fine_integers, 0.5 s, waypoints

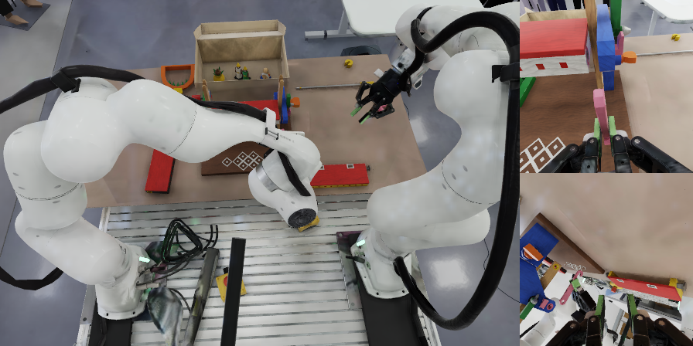R 379 -369 116, -38 66 -65, -51 -73 -45, 33. L 311 -117 86, 87 2 -49, 3 -100 2, 9. Camera -193 -21 939, 43 -2 -90, -7 -100 -1
37881,-36872,11650,-23432,5004,7330,3336,31084,-11711,8623,-27147,-580,-15784,938

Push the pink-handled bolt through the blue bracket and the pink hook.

39468,-40610,10530,-25680,2950,4524,3262,34346,-11136,7737,-27181,108,-15765,0
